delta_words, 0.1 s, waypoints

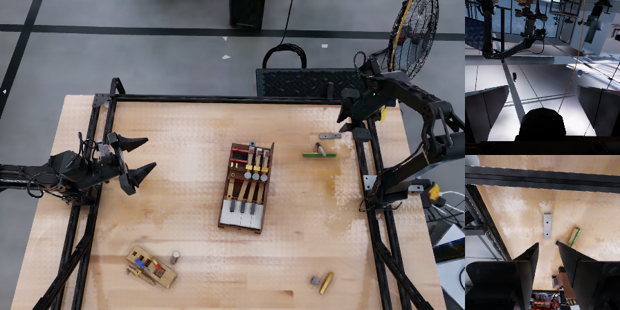R 376 964 552, -34 94 -3, 8 0 -100, 31. L -210 828 386, 92 -9 39, -37 16 92, 80. Camera 1040, 2 91 42, 100 -2 0

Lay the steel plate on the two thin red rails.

R left 4 down 20 ccw 1 open 1 L down 1 tipaway 0
